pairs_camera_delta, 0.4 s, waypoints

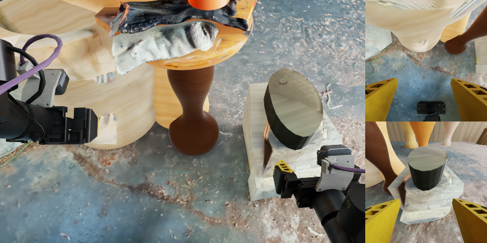R 262 89 540, -1 -59 81, 100 -7 -4, 93. L -230 12 500, 8 10 99, 100 0 -8, 93. Camera 721, -7 -58 -81

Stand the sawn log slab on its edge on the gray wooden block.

R: position x=-1 y=-23 z=-22 rotation rx=+7.9 ry=-0.5 rz=+1.0
